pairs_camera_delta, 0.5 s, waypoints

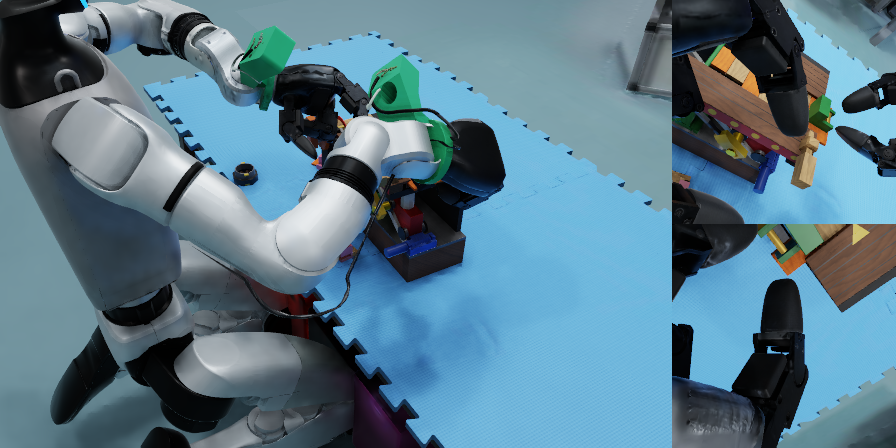R 128 -65 838, -17 38 91, 89 -33 30, 25, tips 6 70 125, 3 103 118, -42 46 51. L 1 -102 837, 33 89 -30, -94 32 -9, 52, tips -8 -57 130, -9 -117 125, -46 -48 60. Camera 655, 0 -79 -62

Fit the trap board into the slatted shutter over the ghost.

R: position x=+7 y=+26 z=-12 rotation rx=-6.6 ry=+7.1 rz=-9.6 grip=+7 thumb thumb_x=+0 thumb_y=+1 thumb_z=+0 index index_x=+0 index_y=-1 index_z=+0 middle middle_x=+0 middle_y=+0 middle_z=+0 | L: position x=-17 y=-1 z=-3 rotation rx=-3.1 ry=-7.0 rz=-3.4 grip=+5 thumb thumb_x=+0 thumb_y=-1 thumb_z=+0 index index_x=+0 index_y=+2 index_z=+0
